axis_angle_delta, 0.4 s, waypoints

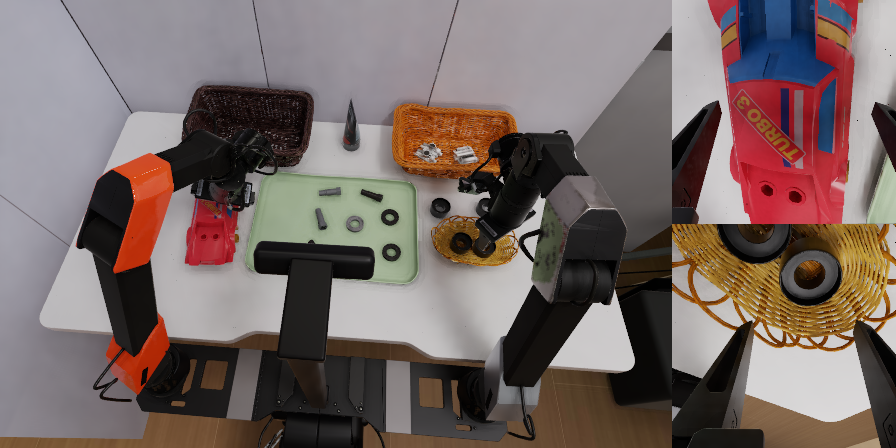R 280 -330 90, -5 -6 -100, 62 -79 1, 59. L 340 248 74, 30 35 -89, 8 -94 -34, 94. Camera -109 -34 799, 49 3 -87, 8 -100 1

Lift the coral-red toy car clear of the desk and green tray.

right position: 0.6 -0.4 -1.2; rotation: -0.30 0.78 0.55 3.8; gripper: 5.8
left position: 0.0 -0.1 0.0; rotation: -0.33 -0.47 0.82 0.3
